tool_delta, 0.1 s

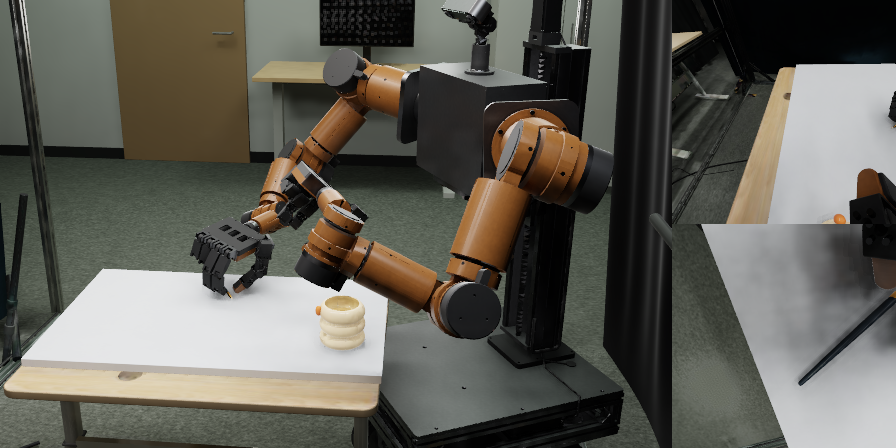R -287 864 1863, -11 99 -9, 90 14 40, 31, tips -96 -78 145, -91 -107 147, -67 -124 145, -37 -91 42, -19 -109 35. L -82 625 1635, -51 86 -3, -59 -33 74, 91, tips -93 65 156, -133 160 151, -108 180 149, -37 91 42, -19 109 35. Camera 879, 0 34 94, 100 0 0

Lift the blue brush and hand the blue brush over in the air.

R500500502500500500499t500500500i500500499m500500500r500500500l500500499 L500500500500500500499t500500500i499501499r500500500l500500499
